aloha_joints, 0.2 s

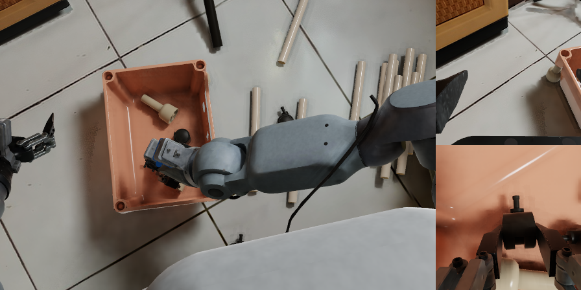R joints -24 74 -73 78 66 -26 25, 320 114 37, 26 39 -89, 83 -56 0, 33. L joints 92 -63 -45 -108 -16 24 24, 430 321 253, 79 -24 -57, -30 -95 -2, 101. Camera 108 32 1209, 19 -4 -98, -21 -98 0
[1.605, -1.105, -0.777, -1.878, -0.278, 0.423, 0.412, 1.00, -0.415, 1.289, -1.272, 1.363, 1.146, -0.455, 0.433, 0.33]

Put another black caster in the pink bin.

[1.605, -1.105, -0.777, -1.878, -0.278, 0.423, 0.412, 1.00, -0.425, 1.304, -1.276, 1.325, 1.141, -0.438, 0.423, 0.46]
